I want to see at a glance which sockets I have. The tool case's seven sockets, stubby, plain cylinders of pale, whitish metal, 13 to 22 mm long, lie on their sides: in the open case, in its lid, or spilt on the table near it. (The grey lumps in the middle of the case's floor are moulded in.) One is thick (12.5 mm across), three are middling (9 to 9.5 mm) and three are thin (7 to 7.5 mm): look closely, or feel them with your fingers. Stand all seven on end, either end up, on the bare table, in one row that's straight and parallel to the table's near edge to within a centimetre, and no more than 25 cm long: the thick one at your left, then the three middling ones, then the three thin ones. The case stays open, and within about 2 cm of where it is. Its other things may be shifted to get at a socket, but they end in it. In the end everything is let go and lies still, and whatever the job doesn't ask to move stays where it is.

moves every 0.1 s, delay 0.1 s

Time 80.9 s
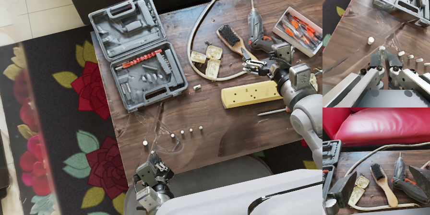C582 R568771343473559576594497535089e628712202 L496803264487572568585472545009e445701162

L510503517509511512493
L509504516509512512493
L508509515510512512493
L507514514510512512493
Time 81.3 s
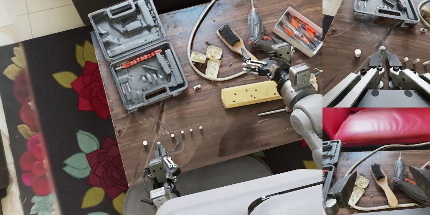C582 R568771343473559576594497535089e628712202 L500804271488559580595483527009e449706164

L505520509508511512493
L503520507507509511493
L502517505506507508493
L500514503505506507493
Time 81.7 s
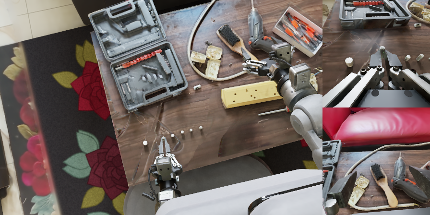C582 R568771343473559576594497535089e628712202 L503809275492547588599495512009e453711169

L499512502504506507493
L499509501503504505493
L498508501502502502493e507503500
L499508501e508502498
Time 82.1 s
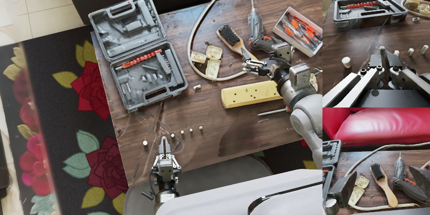C582 R568771343473559576594497535089e628712202 L504813276496541591600502504009e455714171

L496507501
L496506500
L497506501
L497504502
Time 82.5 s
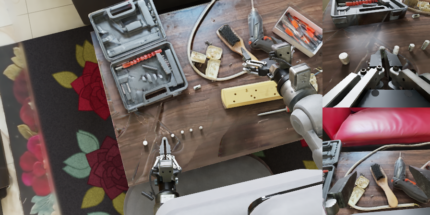C582 R568771343473559576594497535089e628712202 L503816275496541591600502504009e457714171

L497501503
L496501502
L496501502
L496501501
L496501501
L497501501
L497501501
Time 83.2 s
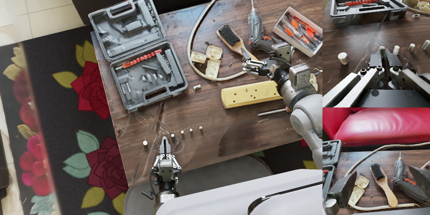C582 R568771343473559576594497535089e628712202 L503816276496541591600502504009e457715172

L498501500
hold
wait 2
L499501499499500500514
L499501500499500500512
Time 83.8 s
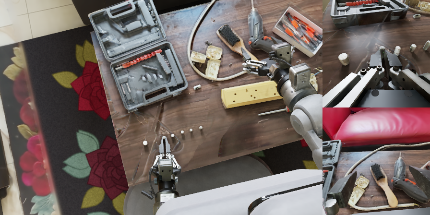C582 R568771343473559576594497535089e628712202 L503816276495541591600502504010e457715172

L499500500500500500510
L502498501
L502499501
L502499501
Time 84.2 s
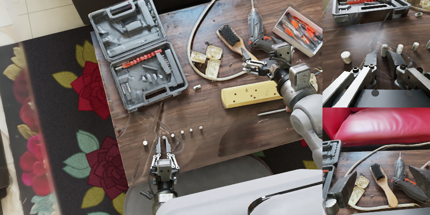C582 R568771343473559576594497535089e628712202 L502817276495541591600503504020e457715172

L503498501
L502494501
L502489501
L500484499500497497500
L499481498499495493500
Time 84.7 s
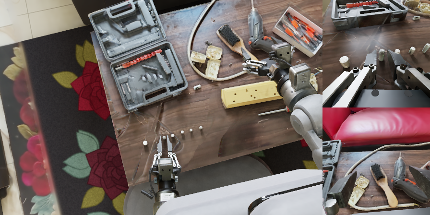C582 R568771343473559576594497535089e628712202 L503813276495541591600501505020e456713170

L500479500499492488500
L501477503499490484500
L504484505499490483500e506494487
L504490506499490483500e511496488
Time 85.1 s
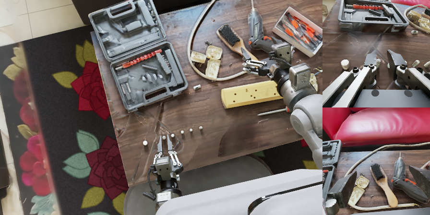C582 R568771343473559576594497535089e628712202 L504806277492544590597484516020e455711167

L503496506498489483500
L505497508498490483500
L506498510497491483500
L506498512497491483500e514500493
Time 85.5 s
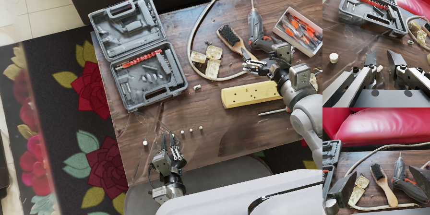C582 R568771343473559576594497535089e628712202 L506805279491549587587462531020e458711165

L507496515497492484500e518501492
L506498513496491484500
L507499513495492484500
L509498515495492484500
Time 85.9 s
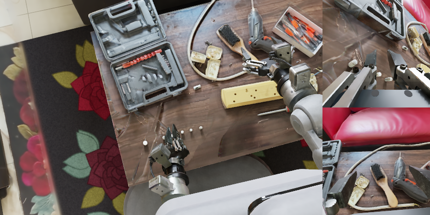C582 R568771343473559576594497535089e628712202 L510806284495558581569444545020e464712163

L508496519495492485500e512505502
L509496519494493485500e512506504
L508496519494493485500
L508497519493493486500
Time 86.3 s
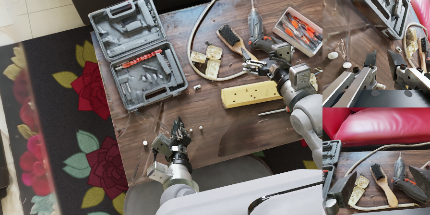C582 R568771343473559576594497535089e628712202 L514805290499565576553436555020e467714165

L509497519493493487500
L509496520492493487500
L508497520491493487500
L508496521492492488500e502512522
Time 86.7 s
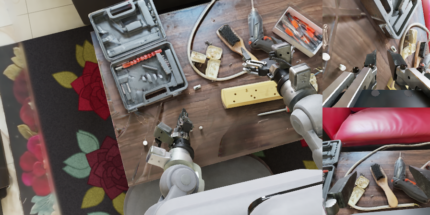C582 R568771343473559576594497535089e628712202 L518805296506574568534435568020e471717169

L508497520491492489500e500513525
L511497518490494489500
L512496518490494489500
L508497519490492490500
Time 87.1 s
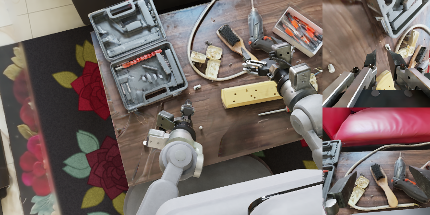C582 R568771343473559576594497535089e628712202 L523805303513582556514443581020e474723180

L507498518489492490500e499512533
L507500516488492491500e493511537
L505500516488493493500
L509499514487492492500
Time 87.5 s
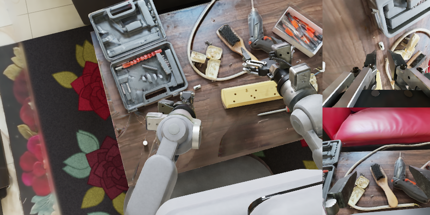C582 R568771343473559576594497535089e628712202 L526804309519589542498457590020e475727192

L506499514487491492500e499506536
L504500513487491492500e491505538
L502507510487492494500
L504512508487491494500
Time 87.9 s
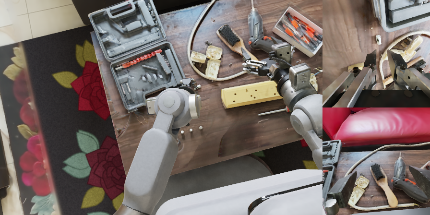C582 R568771343473559576594497535089e628712202 L529805313525593528482476595020e476729205

L502509505492494496500e494500522
L499509503494495498500e488499518
L498511501494496499500
L502510500493495498500
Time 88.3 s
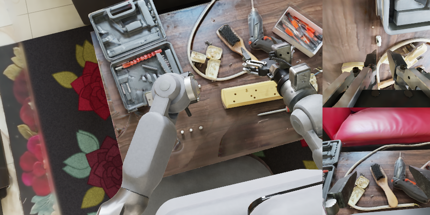C582 R568771343473559576594497535089e628712202 L529808315527594521473486595020e476729212

L502509501494495497500
L500506502496497498500e492499512
L499507501495496498500e489498513
L497508500494496499500
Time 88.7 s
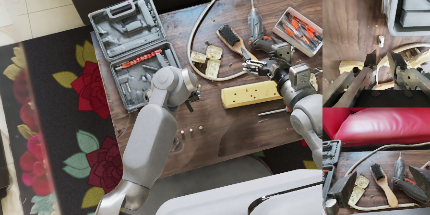C582 R568771343473559576594497535089e628712202 L531810316530594516467494594020e476729217

L499508499495496499500
L501504499497498499500
hold
hold
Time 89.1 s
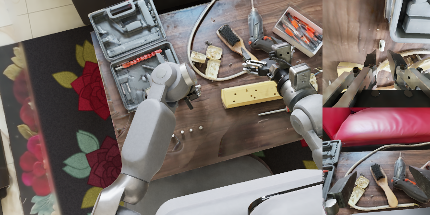C582 R568771343473559576594497535089e628712202 L530813316530595512464500593020e476729220

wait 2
L500504500
L501506500
L501507500
L501507500
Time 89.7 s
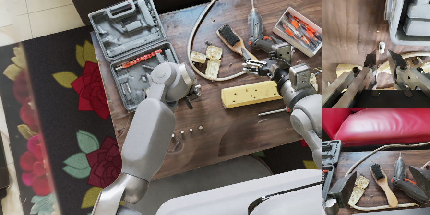C582 R568771343473559576594497535089e628712202 L530814315530595512463500593020e476729220

L500507500e494499504
L500507500e492499504
L498507499
L499507498
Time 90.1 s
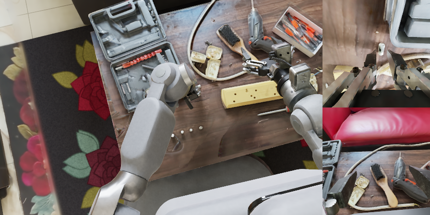C582 R568771343473559576594497535089e628712202 L530816316531594512463500593020e475729221

L500505499
L501503499
Le494499502
L501501499e494499502
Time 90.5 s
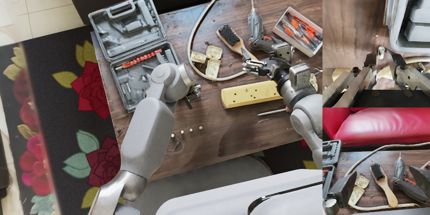C582 R568771343473559576594497535089e628712202 L531818316531594512463500593020e475729222

L498502499
L499501499
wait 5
L499501499500499500493
L500501499500499500493
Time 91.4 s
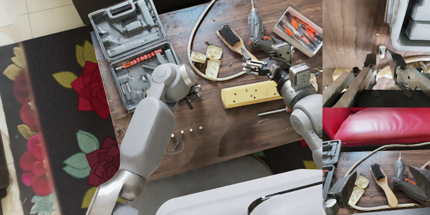C582 R568771343473559576594497535089e628712202 L531818316531594512463500593019e474728222

L500501499500500500482
L500500499500500500486
L501500500500500499493
L501500500500500499493
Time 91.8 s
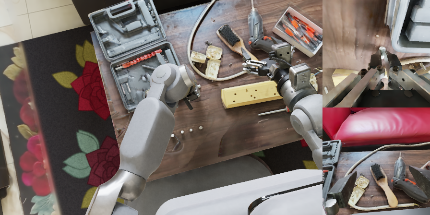C582 R568771343473559576594497535089e628712202 L530818316530594512463500593008e474728222

L500500500500500500493
L500495500
L500489500
L501483501502503502493
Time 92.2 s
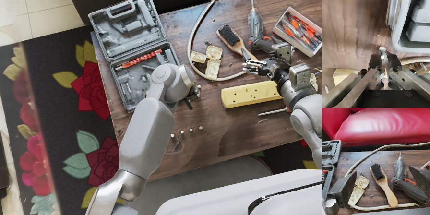C582 R568771343473559576594497535089e628712202 L530817315530595512463500593008e473728222

L501479501504506505493
L501473500506510509493
L500467500509512511493
L500473498510514512493
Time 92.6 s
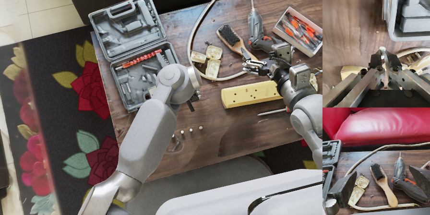C582 R568771343473559576594497535089e628712202 L529810314522597514472492596008e469728222

L499483495509514512493
L497492491508514512493
L495495490508513513493e497501487
L493497487509513513493e500502481
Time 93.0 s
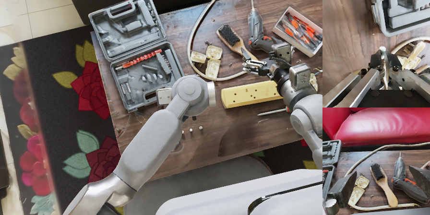C582 R568771343473559576594497535089e628712202 L526804312507597524493476597008e462726221

L497499483508513511493
L493500482507514512493
L490499483508514512493e495499477
L490499481508514512493e499500469
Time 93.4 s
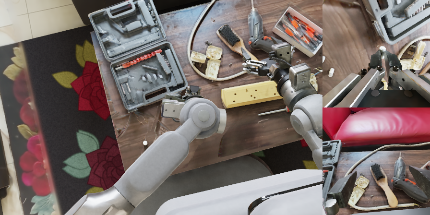C582 R568771343473559576594497535089e628712202 L521804307494593536516465592008e459726215

L490501477507512512493
L488500479507512512493
L490500479507513512493e493495471
L489500479508514513493e495494466
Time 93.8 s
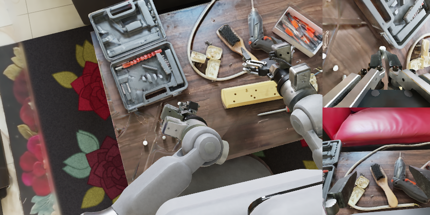C582 R568771343473559576594497535089e628712202 L515803299484585550542460581008e455724203

L488502475507513512493
L485502477507513512493
L488501478507513512493e487490477
Re500500500 L495501486504507507493e493494489
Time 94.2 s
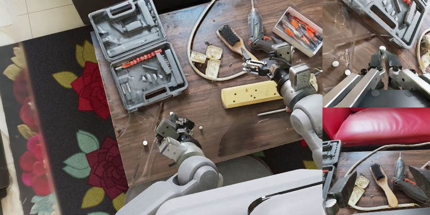C582 R568771343473559576594497535089e628712202 L509803292480575563563461567008e451721194

L494503484503507507493
L488499487507511511493
L485502481507513514493
L488505478506513513493e493489477
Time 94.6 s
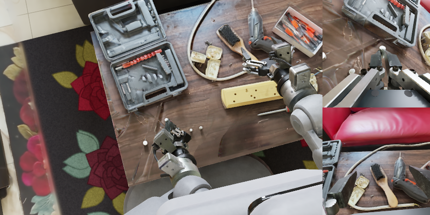C582 R568771343473559576594497535089e628712202 L504803286478566572576466555008e446717189

L489504481507513513493e495489476
L485505480507512513493
L485504484507512513493
L489504484507512513493
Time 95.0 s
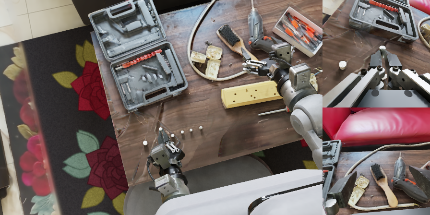C582 R568771343473559576594497535089e628712202 L500803281481555581589474538008e444714183

L492509486507513513493e501495488
L492516487507513514493e505498489
L489521490506510513493
L493520494505509511493
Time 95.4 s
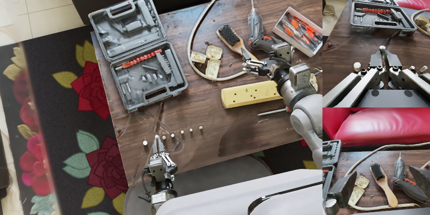C582 R568771343473559576594497535089e628712202 L497806275488542590598488519008e443712180

L496516497505508509493
L498513499504507508493
L499512500504506507493e510505498
L500508501503504505493e510504496
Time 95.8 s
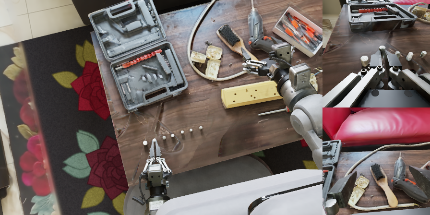C582 R568771343473559576594497535089e628712202 L496812274494535594600500507008e445714181

L497508500
L498507501
L500506502
L500506503
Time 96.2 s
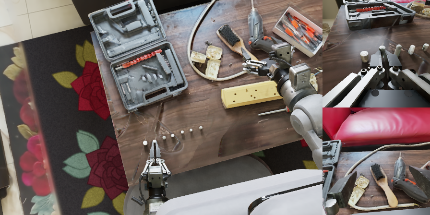C582 R568771343473559576594497535089e628712202 L495815273495533594600503504008e448715180

L499505504
L499503504e506501496
L499502502e505500495
L498502500
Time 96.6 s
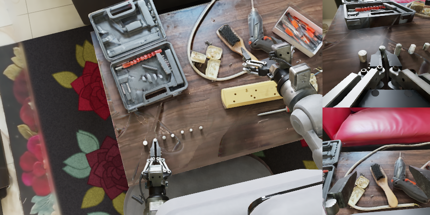C582 R568771343473559576594497535089e628712202 L496816274495532594600502504008e450716180

L499502499
L499502500
L499502500
L499502500
L499502500
L499502500499500500515
L499502500499500500515
L499501500500500500512
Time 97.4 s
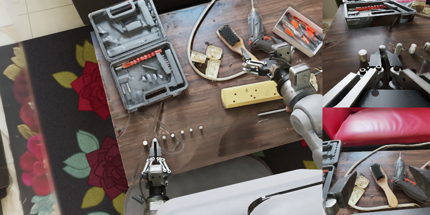C582 R568771343473559576594497535089e628712202 L495817274495534594600502505018e450716180

hold
hold
hold
hold
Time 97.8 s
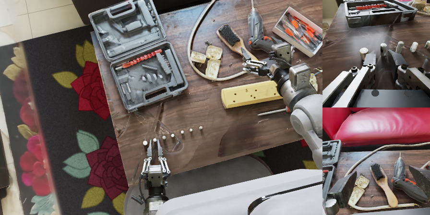C582 R568771343473559576594497535089e628712202 L495817274495533594600503505022e450716180

L501494501
L501489500
L499484499499501500500
L499481498497503500500
L499465493496505499540
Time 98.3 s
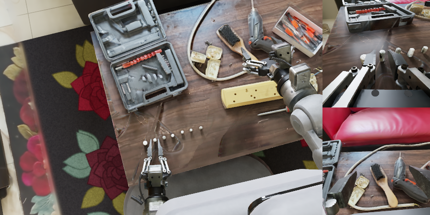C582 R568771343473559576594497535089e628712202 L495812274496534594600503503022e446712178

L500450488495507499540e461461478
L502457483494507499540e465461480
L500468483495506498525
L499485487496505499514
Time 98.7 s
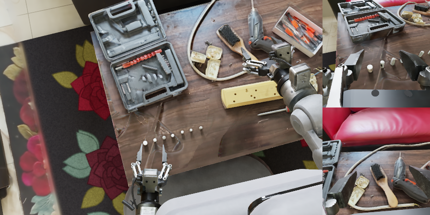C582 R568771343473559576594497535089e628712202 L494798269504541591600503494065e433700172

L499495490496504500506
L502499491497504500500
L501500490497504500500
L501501492497502500500
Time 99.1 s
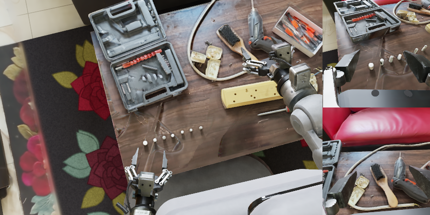C582 R568771343473559576594497535089e628712202 L493795265510545589599503488075e427694172

L501501494497502500500
L501501494497504500500
L500501495497503500500
L500500498
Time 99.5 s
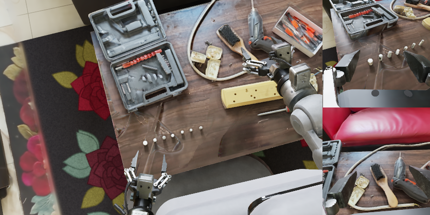C582 R568771343473559576594497535089e628712202 L493795263513548587599503484075e424692173

L502499499
hold
hold
hold
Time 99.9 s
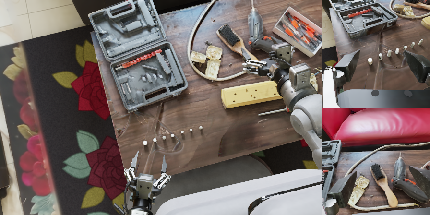C582 R568771343473559576594497535089e628712202 L493795263513549586599502483075e424691173

hold
hold
hold
hold
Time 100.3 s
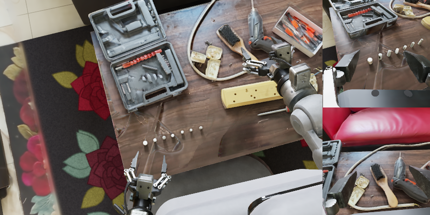C582 R568771343473559576594497535089e628712202 L494795263513549586599502483075e424691173

hold
hold
hold
hold
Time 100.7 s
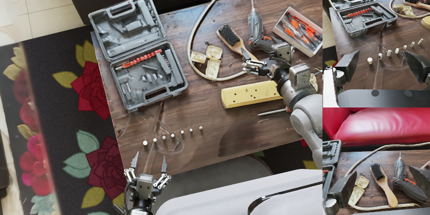C582 R568771343473559576594497535089e628712202 L494795263513549586599502483075e424691173

hold
hold
hold
hold
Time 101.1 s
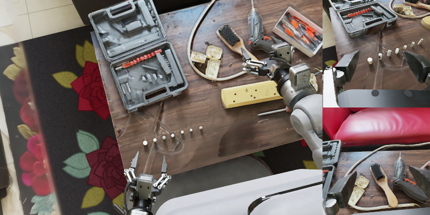C582 R568771343473559576594497535089e628712202 L494795263513549586599502483075e424691173

done
